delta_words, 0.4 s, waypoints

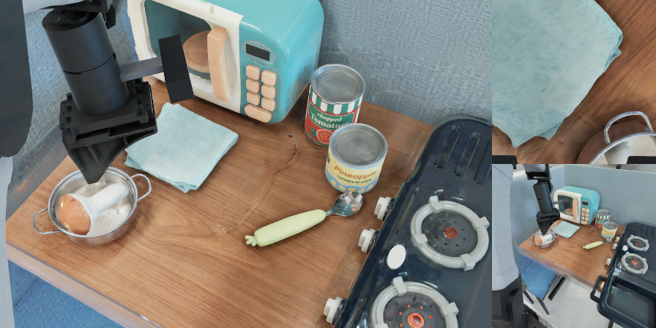R -185 562 415, 14 98 -17, 19 -20 -96, 23. Camera 588, 0 80 60, 100 0 0

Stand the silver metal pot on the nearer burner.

R right 1 down 4 tipaway 0
